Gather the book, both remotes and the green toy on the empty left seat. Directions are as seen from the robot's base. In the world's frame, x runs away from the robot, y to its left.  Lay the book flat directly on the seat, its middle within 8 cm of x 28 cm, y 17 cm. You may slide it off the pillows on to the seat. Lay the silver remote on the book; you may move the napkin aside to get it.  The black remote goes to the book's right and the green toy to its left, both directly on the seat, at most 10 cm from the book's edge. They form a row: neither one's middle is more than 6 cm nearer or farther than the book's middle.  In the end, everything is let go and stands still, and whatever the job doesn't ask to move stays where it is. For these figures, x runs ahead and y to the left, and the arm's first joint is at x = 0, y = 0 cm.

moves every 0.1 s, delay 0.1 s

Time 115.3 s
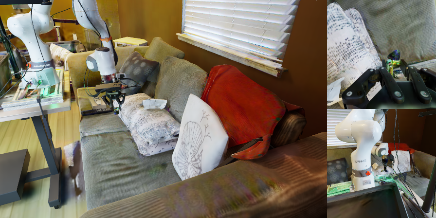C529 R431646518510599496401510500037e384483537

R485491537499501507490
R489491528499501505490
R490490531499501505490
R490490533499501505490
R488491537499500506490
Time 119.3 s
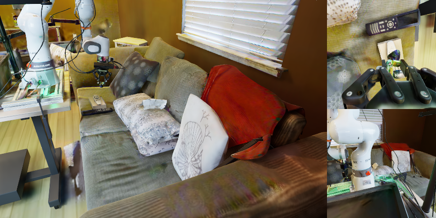C529 R380649620484599497405484475037e363480596

R491513547502499495490
R494512541501500496490
R492513542501500495490
R491513544502500495490
R490513547502499495490
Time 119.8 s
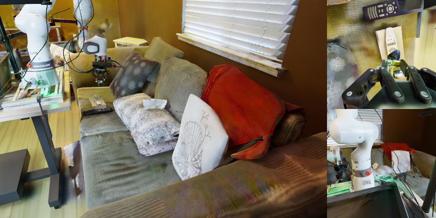C529 R373651634486599497405486471037e358483603

R495512539502500496490
R494514541502500496490
R494515542502500496490
R491517547502499495490
R494515539502500495490
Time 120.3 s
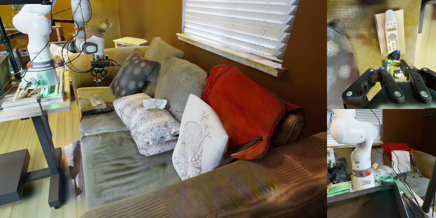C529 R367653645488599499406488468037e354486609

R493523537501500496490
R493530535501500496490
R493536537501500496490
R497532531502501496490
R498538526502501496490
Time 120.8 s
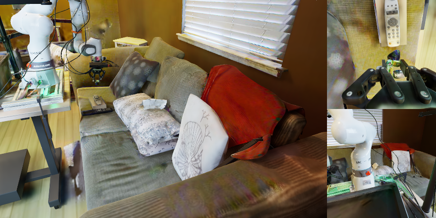C529 R359661656489599499407489464037e349494616

R499544522502501496490
R498550521501501496490
R500543519502502497490
R500546519502502497490e499546518
R500546518502502497490
